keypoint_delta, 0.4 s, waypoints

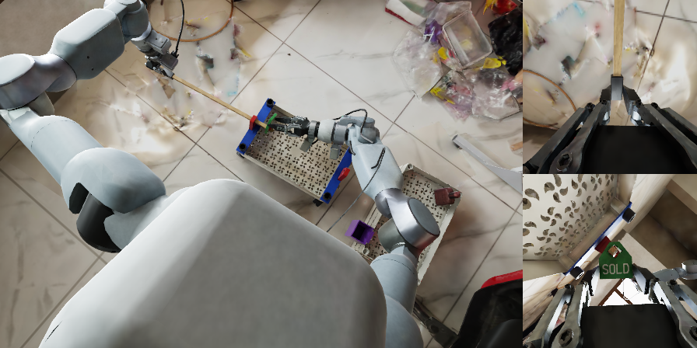R 42 980 339, -94 24 25, -35 -71 -62, 60. L -336 998 531, 3 100 -1, -49 1 -87, 20. Camera 1181, 0 99 16, 100 0 0

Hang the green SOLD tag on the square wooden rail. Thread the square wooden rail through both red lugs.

R498501499487475478512525522 L550501471511499516492499481
